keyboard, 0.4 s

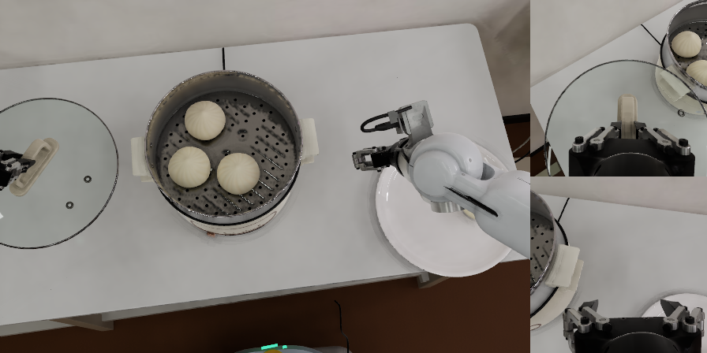R 212 1012 386, -13 89 43, 96 0 28, 90. L -407 933 333, 23 89 40, 87 0 -50, 18. Camera 1241, 0 95 31, 100 0 0

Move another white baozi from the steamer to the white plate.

R> a56 r18 w10 q3 L> x18
